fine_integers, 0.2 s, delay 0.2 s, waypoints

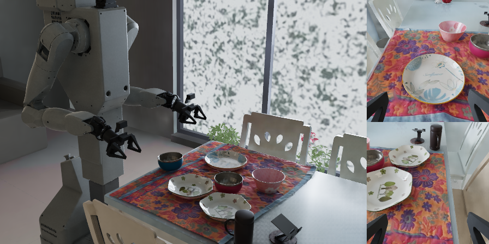R 445 -247 186, 93 1 -36, 1 -100 2, 89. L 455 241 191, 94 0 -33, 0 -100 1, 89. Base. Head 0 56. Camera 1554 -1426 908, -55 76 -34, 81 58 0
44518,-24692,18605,25844,343,17731,8945,45512,24085,19113,25598,50,18110,8903,0,0,0,0,9850

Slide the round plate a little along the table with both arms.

44518,-24693,18596,25850,343,17723,8926,45512,24085,19104,25594,50,18117,8903,1619,1122,-177,0,9873
